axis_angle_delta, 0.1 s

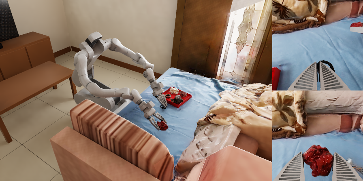R 837 -204 115, 87 -11 -47, -12 -99 0, 86. L 738 51 103, 70 -25 -67, -34 -94 -1, 6. Camera 1319 -1300 1257, -46 69 -56, 83 55 0

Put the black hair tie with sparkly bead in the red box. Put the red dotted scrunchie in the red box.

right position: -1.4 3.4 -0.2; rotation: -0.14 -0.07 0.99 3.0; gripper: 8.1
left position: -0.1 2.2 0.2; rotation: -0.39 0.61 -0.69 0.7; gripper: 0.4
